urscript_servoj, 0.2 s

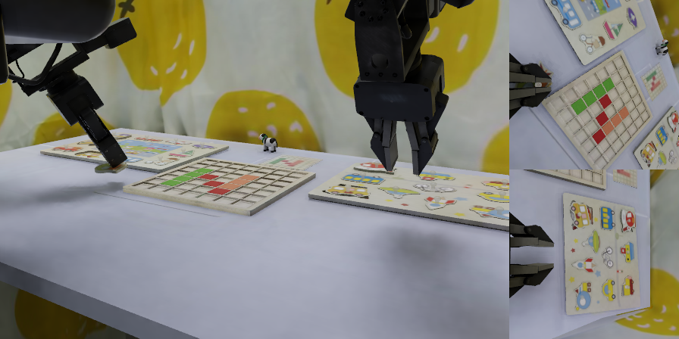R joints 41 -24 -24 -147 -60 72 -29, 240 -306 87, 50 0 -87, 0 -100 0, 25. L joints 31 41 -23 -148 45 63 36, 179 112 51, 43 -25 -87, -50 -86 0, 7. Camera -329 -446 218, 83 50 -25, 52 -85 0
servoj([0.7145, -0.4164, -0.4139, -2.5620, -1.0495, 1.2590, -0.5001]) # right
rq_move(195) # right
servoj([0.5479, 0.7104, -0.4085, -2.5830, 0.7800, 1.1043, 0.6291]) # left
rq_move(239) # left

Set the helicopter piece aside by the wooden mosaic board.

servoj([0.5417, 0.7193, -0.4373, -2.5442, 0.7466, 1.0657, 0.6069]) # left
rq_move(255) # left
